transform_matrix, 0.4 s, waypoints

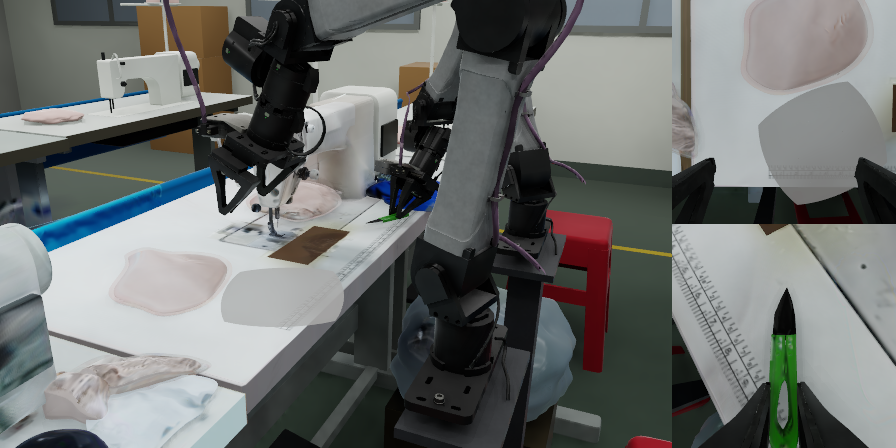R 270 -323 14, 30 52 -80, 86 -51 -1, 17. L 321 161 173, 42 1 -91, 1 -100 0, 89. Camera -122 822 407, 40 -86 -33, -91 -42 0
right matrix: 0.417 0.859 0.298 0.270 0.687 -0.512 0.516 -0.323 0.595 -0.010 -0.803 0.014; gripper: 0.017
left matrix: 0.906 0.006 0.423 0.321 0.004 -1.000 0.006 0.161 0.423 -0.004 -0.906 0.173; gripper: 0.089

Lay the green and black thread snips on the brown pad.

right matrix: 0.422 0.861 0.284 0.279 0.694 -0.508 0.510 -0.301 0.583 -0.018 -0.812 0.040; gripper: 0.001
left matrix: 0.905 0.006 0.424 0.321 0.004 -1.000 0.007 0.161 0.425 -0.005 -0.905 0.173; gripper: 0.090
